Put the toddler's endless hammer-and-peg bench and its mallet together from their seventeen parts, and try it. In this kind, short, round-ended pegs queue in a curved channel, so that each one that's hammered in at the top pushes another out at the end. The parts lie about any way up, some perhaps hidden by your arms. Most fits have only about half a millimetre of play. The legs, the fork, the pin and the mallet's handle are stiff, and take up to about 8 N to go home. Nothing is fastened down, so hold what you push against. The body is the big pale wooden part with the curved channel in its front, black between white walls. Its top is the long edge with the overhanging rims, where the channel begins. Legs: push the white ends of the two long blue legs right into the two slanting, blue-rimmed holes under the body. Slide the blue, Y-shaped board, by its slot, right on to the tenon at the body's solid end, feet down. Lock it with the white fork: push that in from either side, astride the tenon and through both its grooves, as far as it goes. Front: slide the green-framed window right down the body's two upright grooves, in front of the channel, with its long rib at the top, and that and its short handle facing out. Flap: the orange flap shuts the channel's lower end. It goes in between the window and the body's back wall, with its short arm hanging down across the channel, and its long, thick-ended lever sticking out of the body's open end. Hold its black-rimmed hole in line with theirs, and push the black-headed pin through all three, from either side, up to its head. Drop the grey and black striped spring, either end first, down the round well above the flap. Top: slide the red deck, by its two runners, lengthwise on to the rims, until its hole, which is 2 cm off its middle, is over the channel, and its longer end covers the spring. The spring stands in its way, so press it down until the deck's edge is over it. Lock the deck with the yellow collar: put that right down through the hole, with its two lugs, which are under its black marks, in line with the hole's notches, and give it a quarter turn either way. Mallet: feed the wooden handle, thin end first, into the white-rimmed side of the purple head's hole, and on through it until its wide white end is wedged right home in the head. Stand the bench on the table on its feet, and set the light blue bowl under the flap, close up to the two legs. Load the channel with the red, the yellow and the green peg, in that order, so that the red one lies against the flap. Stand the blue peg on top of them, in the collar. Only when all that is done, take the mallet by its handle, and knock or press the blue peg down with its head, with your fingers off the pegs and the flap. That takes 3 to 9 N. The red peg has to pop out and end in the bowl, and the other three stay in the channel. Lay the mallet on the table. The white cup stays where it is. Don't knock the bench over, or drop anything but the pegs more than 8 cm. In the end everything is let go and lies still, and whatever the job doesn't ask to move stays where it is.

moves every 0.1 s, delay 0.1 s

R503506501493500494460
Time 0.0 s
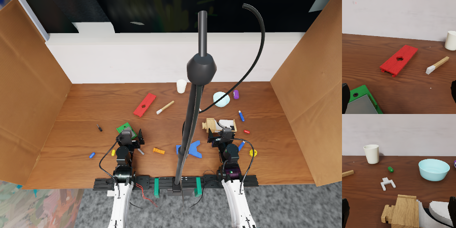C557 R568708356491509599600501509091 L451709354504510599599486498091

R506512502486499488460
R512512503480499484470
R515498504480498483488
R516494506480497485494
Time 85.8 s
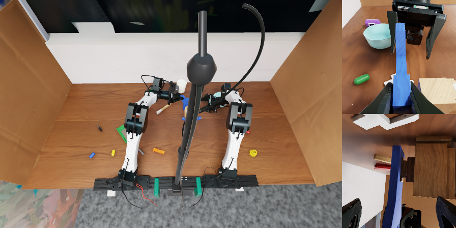C557 R551729409417554517486509401068 L524714412597526501502499400012

L500499486
L500500488
L500500489501497501490
L500499494501497501490
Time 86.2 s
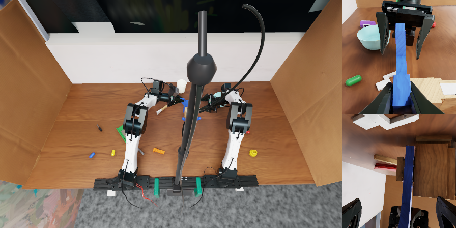C557 R551729409417554517486509401068 L524714407597525501501500400012

L500500497500497502490
hold
hold
hold
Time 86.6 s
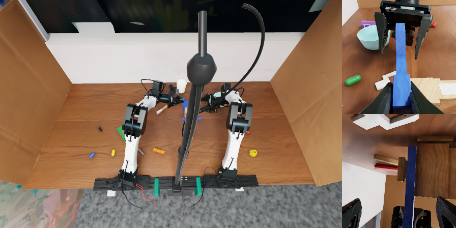C557 R551729409417554517486509401068 L524714407597525502502500400012

hold
hold
hold
hold
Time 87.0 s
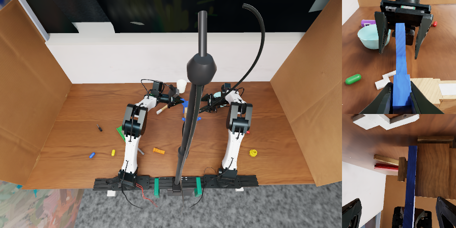C557 R551729409417554517486509401068 L524714406597526503503500400012

hold
hold
L500500501500500500516
L500500501500500500516
L500500501500500500513
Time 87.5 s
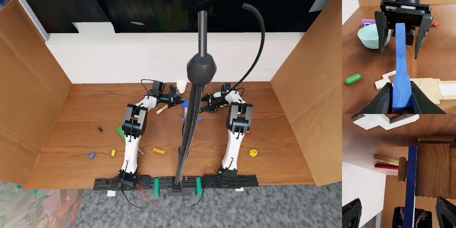C557 R551729409417554517486509401068 L525714406596526503503499400026

L499499502
L498500502
L498500502
R508499492513491494472 L488494502503501499500
R517498483526482489472 L477488501505502499500
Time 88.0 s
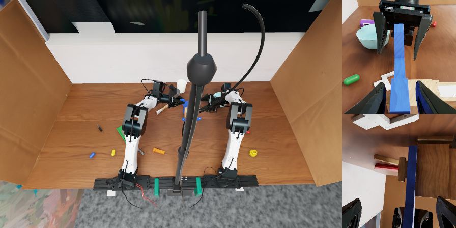C557 R551729409417554516487510401054 L525714405596526502503497400027

R526496473535476485486 L471483504505501499500
R532492466539473484500 L467477509507499500500
R531487459539471485500 L461474514504492504500
R529483457539469486500 L455473517500485508500
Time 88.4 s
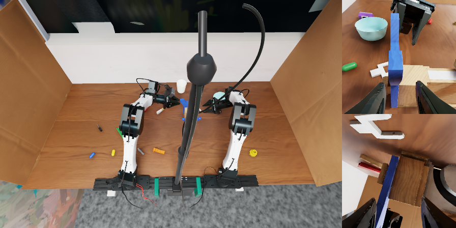C557 R559729399420559513512536407040 L515713405596529502505490401027

R523485457539469487500 L443474518496477513500
R519487459539469489500 L433479517491471516500
R512487463538469491500 L428488511486467517500
R508488468537469492500 L425497505483464518500
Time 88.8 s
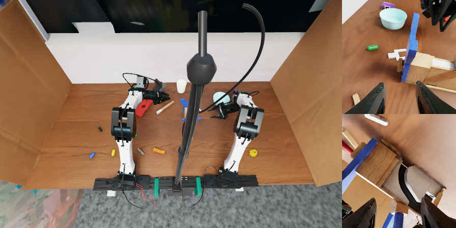C557 R566726387422562510539560430040 L496702407588541522531485406027

R503489473537470494500 L425503498481463517500
R500489476537471495500 L424504493482463516500
R498489479537472496500 L424504487483462515500
R496489481538472496500 L424505482483462515500
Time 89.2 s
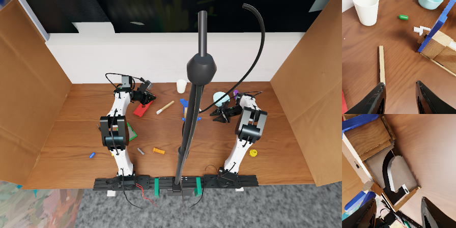C557 R567724381422562508556576466040 L473700403569559542565476427027

R493490484538472497500 L425506475483461514500
R490489486538472497500 L425506471483461514500
R488490489538473498500 L426507465484460513500
R487489490538473499500 L427507461485460513500
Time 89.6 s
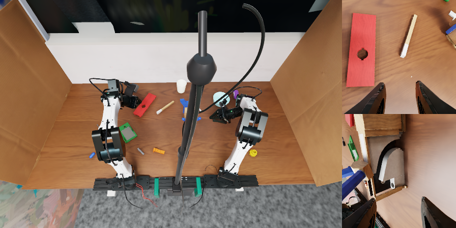C557 R566723378421561508562578508040 L452699392543574552589476461027

R486489493539473500500 L430508455485459513500
R484489494540473500500 L432507451485459513500
R481489495540473500500 L435507446486459512500
R480488496540474500500 L437507442487459512500
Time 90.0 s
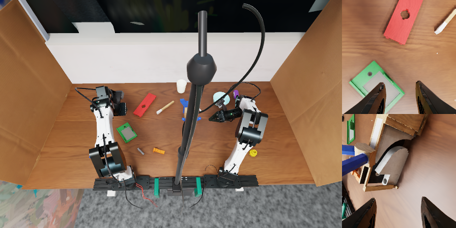C557 R563722377420559508555568548040 L434698375514585552598483502027

R480488496540474501500 L446508442488462512500
R480488496540474501500 L452508444488465511500
R480489496541474501500 L464508453490473509500
R480488496541475501500 L471509461491479507500
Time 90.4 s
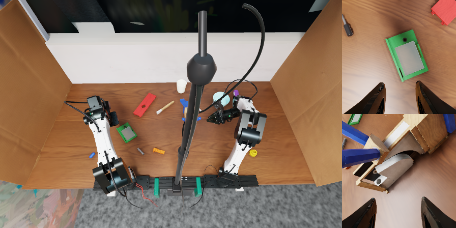C557 R559721378418557509539544581040 L422698357490589544593492536027

R480488495541475501500 L481508476493487505500
R480488495541476501500 L486507487494492503500
R480488494540476502500 L489507494495495502500
R479488494539477502500 L491507495496496502500
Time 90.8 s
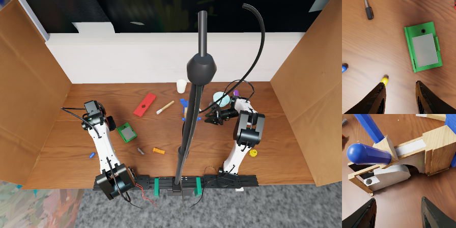C557 R554720378416554509517510598040 L420699352485590540590495544027

R480489494534480502500 L491507496496497502500
R481490493530483502500 L492507496496497502500
R480495493521488502500 L493505497497497502500
R478500493514492502500 L495505498497498501500
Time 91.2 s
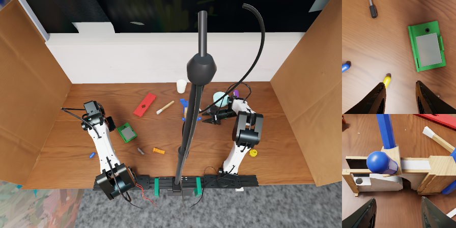C557 R550719379415551510499480598040 L418699351483591539589498546027

R482499492507495503500 L497504499
R488496491502497503500 L499503500
R493493492502499503500
R494493493502499503500
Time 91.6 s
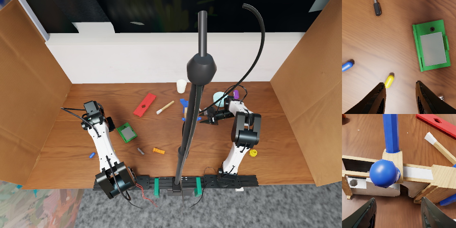C557 R547721378414551509496476597040 L417700351482591537588499547027

R494493493502499503500
R494493493502499503500
R495494494502499502500
R496496497
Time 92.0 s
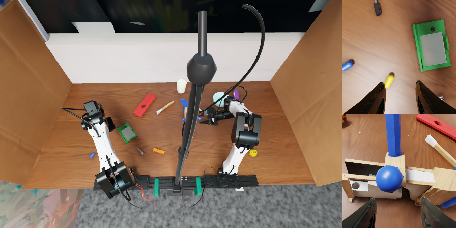C557 R546720377413549509496475597040 L417700351482591537588499547027

R498498499
hold
hold
hold
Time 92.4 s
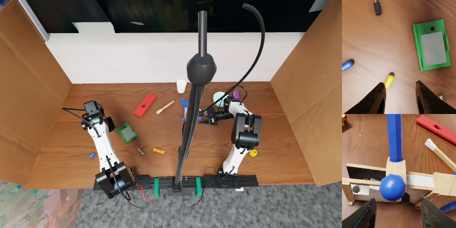C557 R545719376413548509496475597040 L417700351482591536588499547027

R494506501
R487511502
R482515501
R482515500495502501500
R485513500494503501500
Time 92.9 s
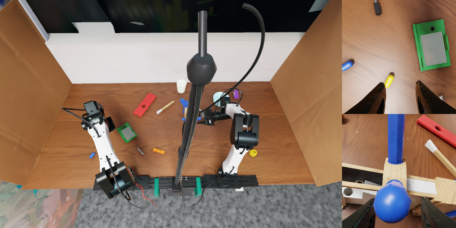C557 R540723378413548510493468595040 L417700351482591536588499547027

R487512499493503501500
R492507499493503501500
R497504499494503500500
R500502500495503500500
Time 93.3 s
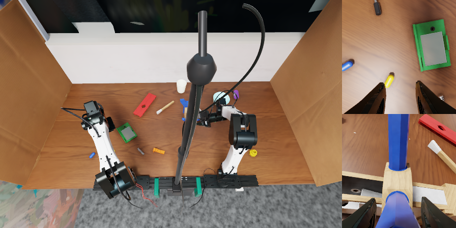C557 R537726378413548510495471596040 L417700351482591536588499547027

R500502500496502500500
R500501500497502500500
hold
hold
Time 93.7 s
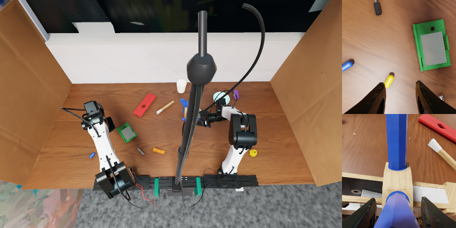C557 R537726378413548510496473596040 L417700351482591536588499547027

hold
hold
hold
R501500500500500499472
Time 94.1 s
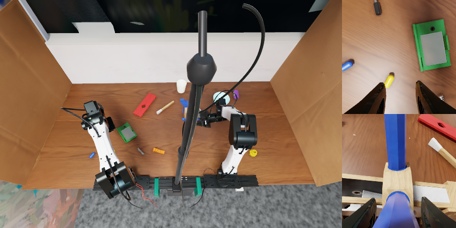C557 R537726378413548510497475597040 L417700351482591536588499547027

R501501500501500499472
R501501500501499500486
R501501500500499500486
R501501500500500500486
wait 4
R501488500498501499490
R501476500496502499490
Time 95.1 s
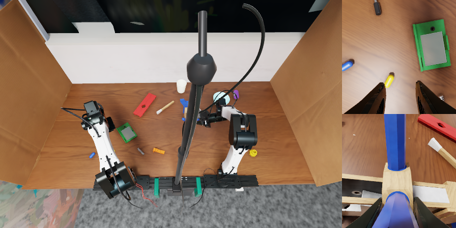C557 R537726377413548510496474597026 L417700351482591536588499547027

R501463503489508497490
R501452508483513497490
R499444512479518496490
R497439513479520497490
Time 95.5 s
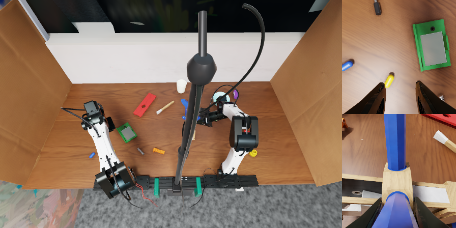C557 R539720375419558505505497600026 L417700351482591536588499547027

R495436511481521498490
R494433509483521499490
R493434505484522500490
R493435502485523500490
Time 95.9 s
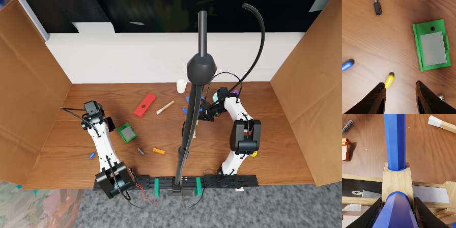C557 R539707376426567506526521594026 L417700351482591536588499547027

R494438498485524500490
R495440496485524500490
R495446496486524499490
R496452496486525499490
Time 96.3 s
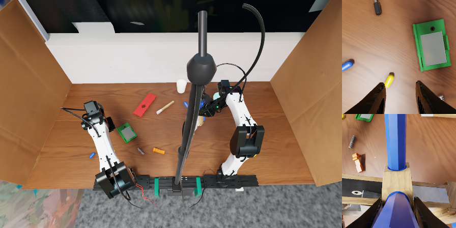C557 R540695373433574506548537579026 L417700351482591536588499547027

R496459497486525499490
R497465497485525499490
R498471500486525499490
R498476501485525499490
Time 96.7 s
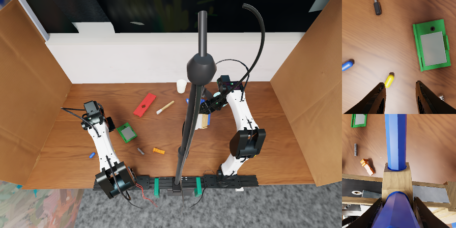C557 R540689370440580506567546558026 L417700351482591536588499547027

R498484504485526498490
R497490506483526497490
R497498510482526497490
R498503511482526496490
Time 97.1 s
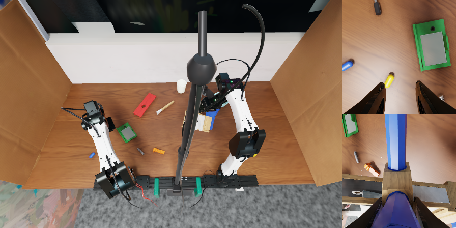C557 R541689370447585504581549532026 L417700351482591536588499547027

R499508513482526495490
R499510513482526495490
R498514515482527494490
R498517515482527493490
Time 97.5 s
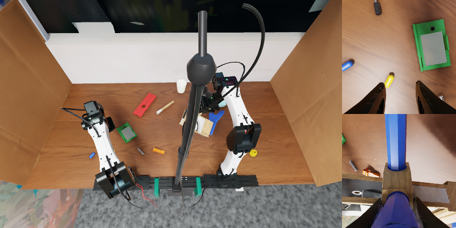C557 R542695372455589498589545502026 L417700351482591536588499547027

R498521515483527492490
R499523516484527491490
R500525515484527490490
R499528516484527489490
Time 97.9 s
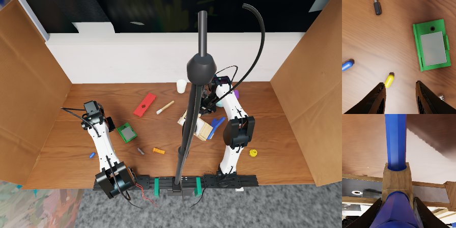C557 R543705374464592488591532473026 L417700351482591536588499547027

R499529515485528487490
R500529515486528486490
R500530513487527486490
R501531513488527485490
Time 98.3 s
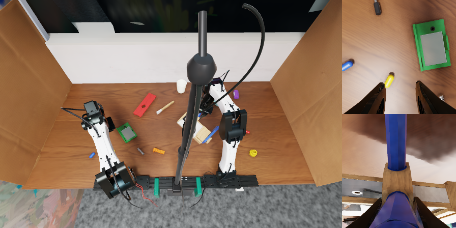C557 R543717376474594479585512448026 L417700351482591536588499547027

R500530510490523486490
R499529509491520487490
R498528507495513491490
R497529505497508495490
